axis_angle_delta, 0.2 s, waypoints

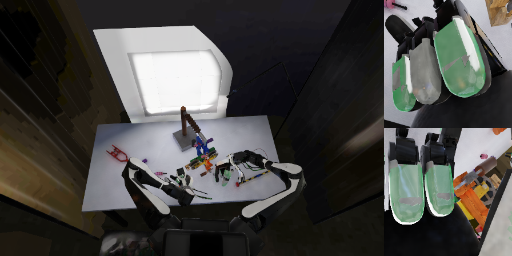R 281 -110 53, -70 69 -18, -60 -43 67, 49, tips 43 114 76, 49 39 82, 24 79 11, 36 79 -5, 51 78 -21. L 273 186 118, 28 89 -35, 56 -45 -70, 35, tips 20 -107 68, 22 -43 71, 16 -78 7, 32 -76 -5, 50 -74 -17. Camera -192 45 1306, 56 2 -83, 3 -100 0

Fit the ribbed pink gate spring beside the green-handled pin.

right position: 0.0 0.0 0.0; rotation: 0.96 -0.28 0.08 0.1; gripper: 5.5; thumb: 0.0 -0.1 0.0; index: 0.0 0.0 0.0
left position: 0.0 1.9 0.1; rotation: -0.55 -0.36 0.76 9.3; gripper: 4.1; thumb: 0.0 0.0 0.0; index: 0.0 0.0 0.0
